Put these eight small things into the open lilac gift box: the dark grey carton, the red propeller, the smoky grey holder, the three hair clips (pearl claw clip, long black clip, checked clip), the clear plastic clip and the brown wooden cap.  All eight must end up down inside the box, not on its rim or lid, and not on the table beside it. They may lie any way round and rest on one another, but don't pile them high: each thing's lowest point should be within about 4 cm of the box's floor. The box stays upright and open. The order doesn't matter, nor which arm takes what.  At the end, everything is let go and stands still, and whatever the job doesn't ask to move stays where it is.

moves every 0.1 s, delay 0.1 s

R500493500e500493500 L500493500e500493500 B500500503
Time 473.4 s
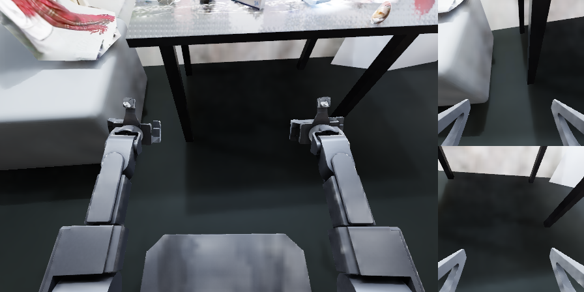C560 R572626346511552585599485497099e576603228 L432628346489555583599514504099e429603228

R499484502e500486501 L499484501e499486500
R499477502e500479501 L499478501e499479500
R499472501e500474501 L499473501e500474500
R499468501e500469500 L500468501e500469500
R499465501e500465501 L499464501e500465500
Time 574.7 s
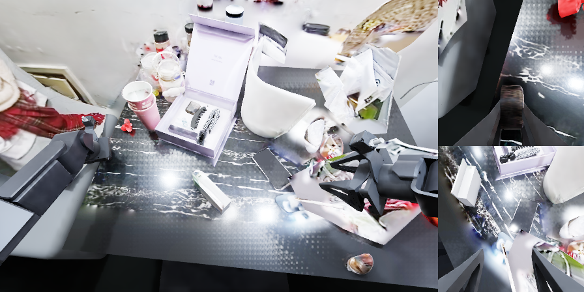C561 R558600283449576539560499580056e647536231 L403653319493596528597500523019e392581234

L502499501
L502499501
L502499501
L502499501
L502499501
L502498501
L502498501
L502498502
L502492501
L502486501
L501467502501502500500
L502451503502504500500
L503437506503508502500
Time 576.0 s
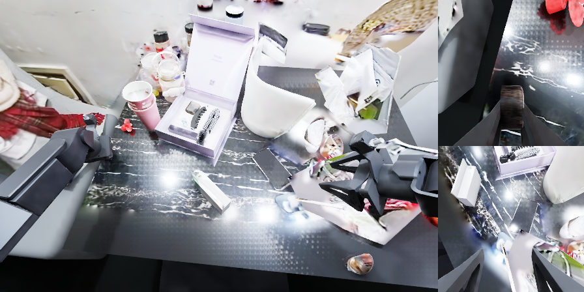C561 R558600283449576539560499580056e647536231 L406648318495597525598499521019e392580235

L508433508504510501500
L535448517505511500500
L554467520504511500500
L571485520503511500500
L579496517502511498500
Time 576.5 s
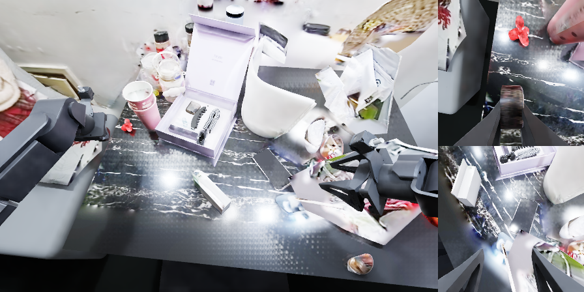C561 R558600283449576539560499580056e647536231 L416627324496596528600502509019e389575240

L575497520501510498500
L567495524501509500500
L564495532501509500500
L559500534500508500500e537497547
L552502538500507501500e537491548
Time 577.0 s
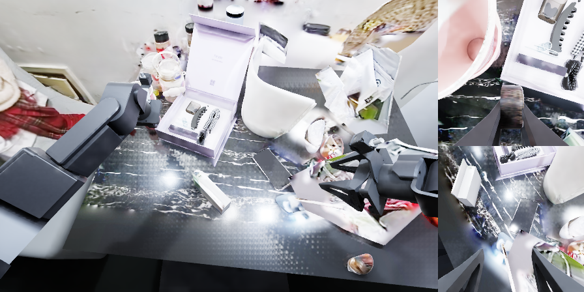C561 R558600283449576539560499580056e647536231 L452625336503595530600499491019e406582259

L547501542499508501500
L542502543499507501500
L539504541499506501500
L533507537498505501500
L529510534498505501500
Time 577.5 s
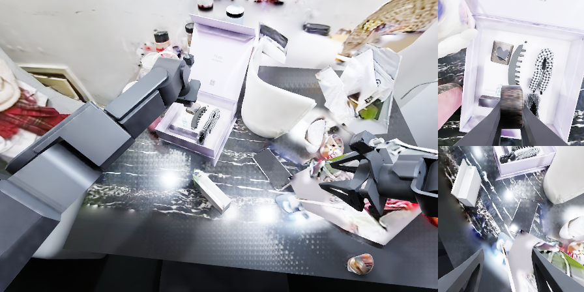C561 R558600283449576539560499580056e647536231 L477625357508595530597499476019e426577280

L519522526498505502500
L511533517498504502500
L499541505497502502500
L493541498497502502500
L491535496497501502500
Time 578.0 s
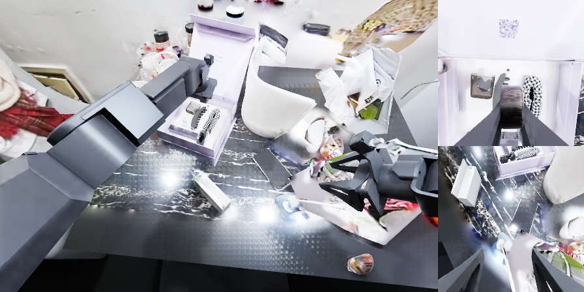C561 R558600283449576539560499580056e647536231 L487635368511595530594500465019e440572289

L494531496497499501500
L498525496
L498521495
L497515496
L496511497
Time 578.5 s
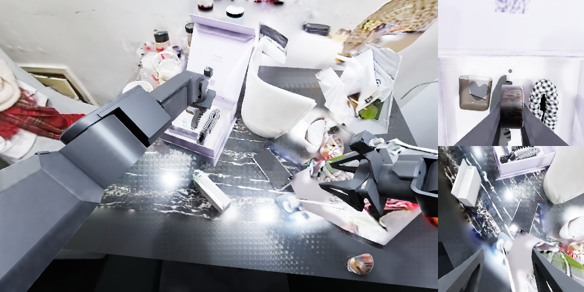C561 R558600283449576539560499580056e647536231 L485646368511595529594500465019e445572290

L498506498
L499504498
L500501499
hold
hold
L500501499500500500514
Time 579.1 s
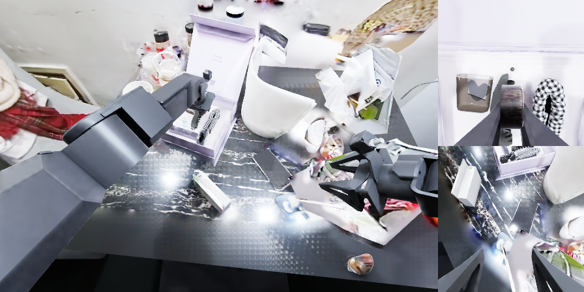C561 R558600283449576539560499580056e647536231 L485648367510596528594500465019e445572290

L500501499500500500512
L500501499500500500509
hold
hold
L500501498
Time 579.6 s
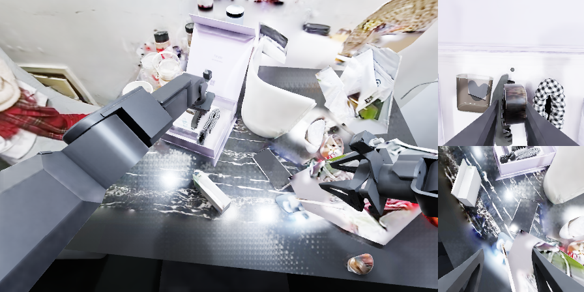C561 R558600283449576539560499580056e647536231 L485648367510595528594500465029e445572290

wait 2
L500493500
L500486500
L502465501503504499500
L500449502505507499500
L484448491508510498500
L475453477510513498500
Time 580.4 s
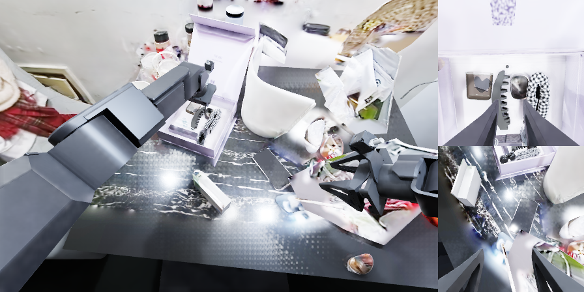C561 R558600283449576539560499580056e647536231 L485635366511595529592501460029e437572287

L461474458509512498500
L454491447506510498500
L452497445505509498500
L451494449506508498500e441502443
L445494459507509498500e445493446
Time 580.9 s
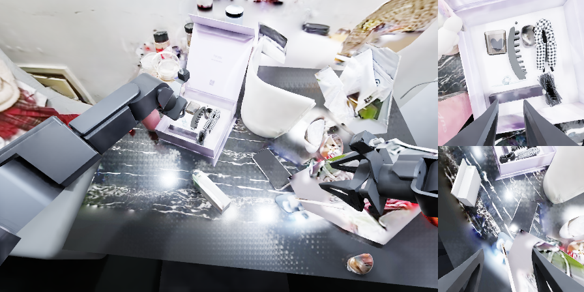C561 R558600283449576539560499580056e647536231 L465629345518592535583505445029e407575268

L439499466507509498500
L431504480506509500506
L429506492507509501506
L433510504506507501507
L431514510504504502500
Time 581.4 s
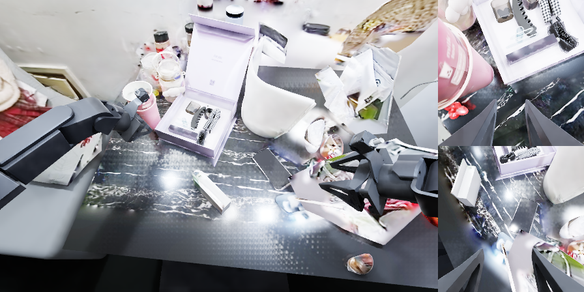C561 R558600283449576539560499580056e647536231 L441630333532585542569509429034e387567250

L434513512503503502505
L439508515504503502500
L446509512503502503500
L450510509502501503500
L457508507502502502500
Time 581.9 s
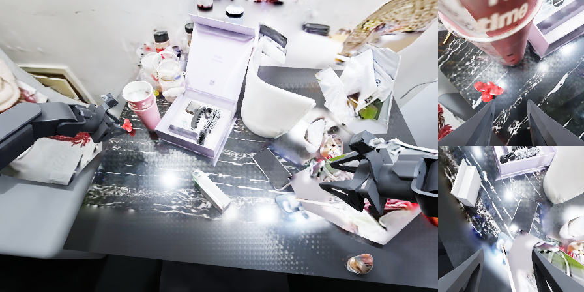C561 R558600283449576539560499580056e647536231 L418635337538581544561514422039e384560251

L460506507502501502500
L468504506501500501505
L474503505501500501505
L481502504
L488501503
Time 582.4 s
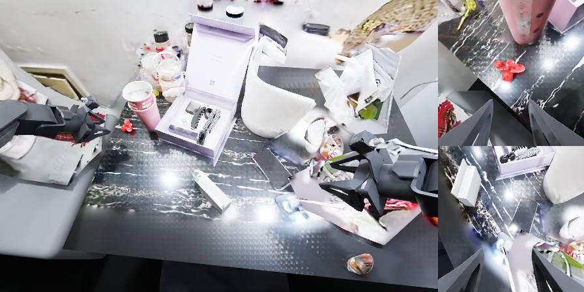C561 R558600283449576539560499580056e647536231 L404638339539580546557518420043e384557255

L496501502
L498499502
L499499502
L498499502
L498499502
L498499502
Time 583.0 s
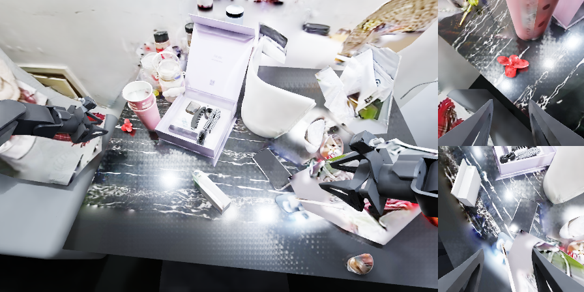C561 R558600283449576539560499580056e647536231 L402638339539580546558517420043e384556256

L499498502
L499498502
L499498502
L500498502
L499498502
L499498502
L499498502
L499498502
L499498502
L499498502
L499498502
L499498502
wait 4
L502503502
L505507504500501501500
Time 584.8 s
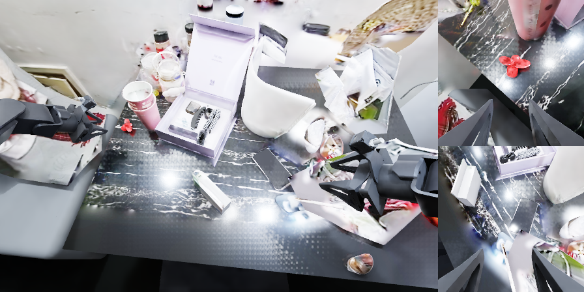C561 R558600283449576539560499580056e647536231 L402638340538580546558518420043e385557257

L510514508
L513519511
L513521511
L510522510
L505519508
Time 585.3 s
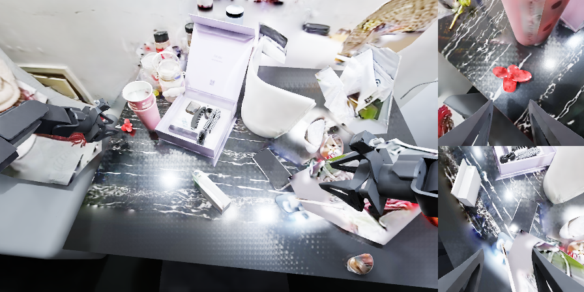C561 R558600283449576539560499580056e647536231 L408646344539580545556518419043e391560264

L503516508
L502512506
L501510505
L499507503
L498505501
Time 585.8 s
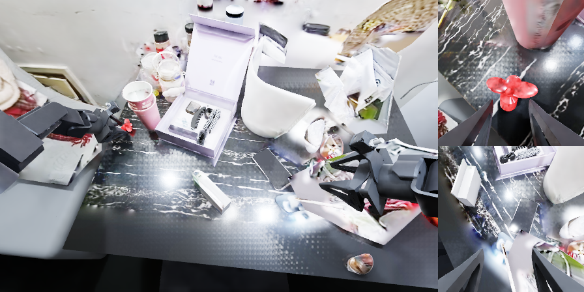C561 R558600283449576539560499580056e647536231 L411653348539580545556518419043e399563271

L498502500500500500494
L498501500500501500494
L498501500500500501489
L498500500500499501489
L500500499500500500489
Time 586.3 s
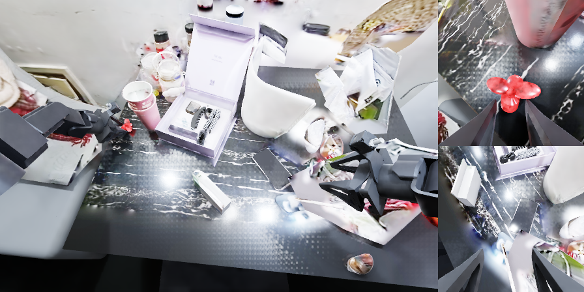C561 R558600283449576539560499580056e647536231 L410653348539581545556518419032e400563273

L499499499500500500489
L500500498500500499489
L500499499500500499490
L500500499500500500490
L499500499500499500494
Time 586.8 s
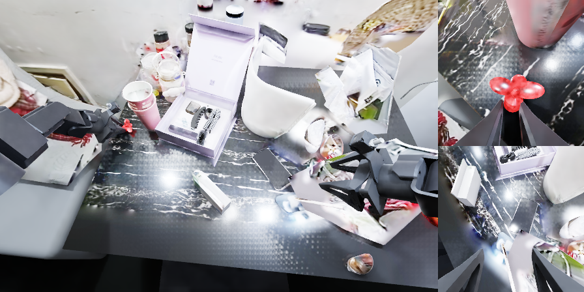C561 R558600283449576539560499580056e647536231 L410653348539580545556518419019e400563273

L500500499500500500494
L500500499500500499494
L500500499500500499504
hold
hold
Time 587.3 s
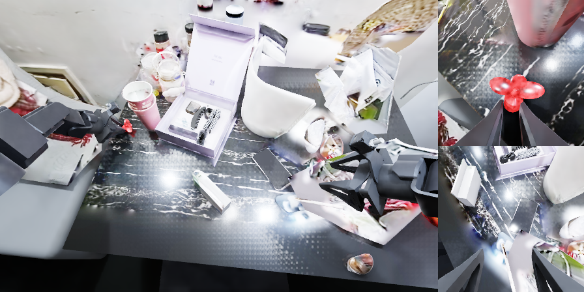C561 R558600283449576539560499580056e647536231 L410654348539580545556518419019e400563273

L500501500
hold
hold
L500501498
L500501498
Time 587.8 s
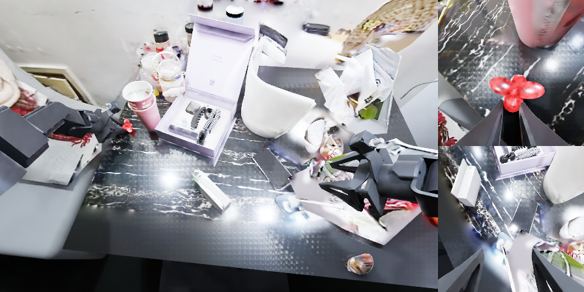C561 R558600283449576539560499580056e647536231 L410654348539580545556518419019e400562272

L500501498
L501501498
L500501498
L500501498
L500501498
L500501498
L500501498
L500501498
L500501498
L500501498
L500501498
L500501498
hold
L500501498
L500501498
L500501498
L500501498
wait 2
L497494496
L494488493
L488472484500499499500
L478459477501497499500
L475445474502496498500
L480441473501495497500
